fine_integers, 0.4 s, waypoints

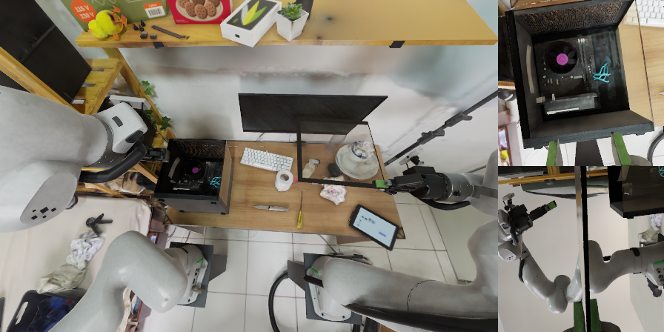R 281 -358 433, -2 100 1, 0 1 -100, 5. L 287 299 525, 35 0 -93, 0 -100 1, 44. Camera 66 3 971, 43 7 -90, 8 -100 -4
28117,-35833,43310,-15610,-186,152,526,28727,29944,52456,30850,83,5655,4373

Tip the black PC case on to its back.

28295,-30020,43132,-15662,-503,213,30,28731,29940,52472,30854,87,5633,4361
